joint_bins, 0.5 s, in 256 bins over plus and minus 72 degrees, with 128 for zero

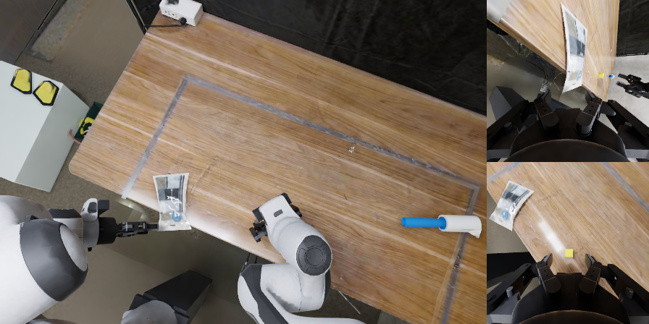R joints 5 10 32 -150 11 177 -73, 408 59 112, 20 27 -94, 79 -62 0, 70. L joints 25 21 29 -154 -63 115 39, 247 379 32, 36 -71 -61, 33 -52 79, 74. Camera 311 103 1036, 23 9 -97, 38 -93 0

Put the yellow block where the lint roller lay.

128 128 128 128 128 128 128 210 128 128 128 128 127 128 129 222
